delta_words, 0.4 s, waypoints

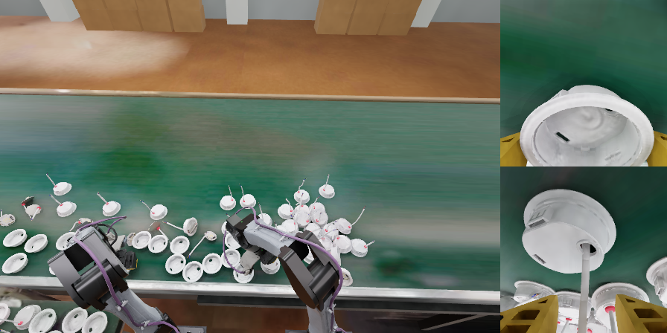R 77 844 342, 43 89 16, -62 17 77, 35. L -475 879 293, 1 100 -3, 98 0 22, 72. Camera 902, 0 74 68, 100 -1 0

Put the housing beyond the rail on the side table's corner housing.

R left 2 up 44 near 7 tipaway 2 cw 8 tipleft 7 open 1 L left 7 up 48 near 34 tipaway 1 close 12
